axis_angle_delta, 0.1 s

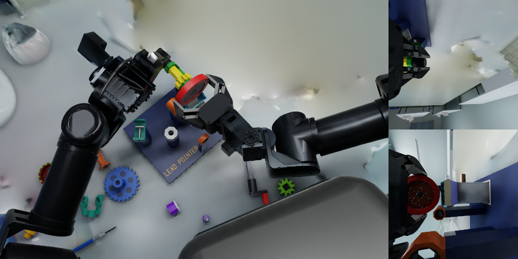R 438 -51 183, 91 34 -24, -34 94 3, 96. L 529 -13 192, 48 -54 -69, 24 -67 70, 25. Camera 164 42 907, 23 -9 -97, -36 -93 0

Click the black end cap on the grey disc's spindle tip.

right position: 0.3 0.0 0.1; rotation: 0.12 -0.86 -0.49 0.2; gripper: 7.0
left position: -0.7 -0.7 -0.2; rotation: -0.31 0.31 -0.90 1.5; gripper: 0.0
